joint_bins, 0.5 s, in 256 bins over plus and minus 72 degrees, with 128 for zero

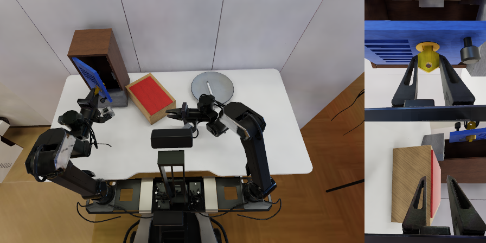R joints 36 123 -43 -68 46 -90, 306 33 98, 15 98 -15, 17 13 98, 29. L joints 6 92 -11 -82 -13 89, 356 339 189, 99 -10 2, 2 -1 -100, 30. Camera -158 -27 858, 49 0 -87, -1 -100 -1

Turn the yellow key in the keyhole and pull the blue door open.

128 128 128 128 128 128 77 164 135 118 131 62 128 0
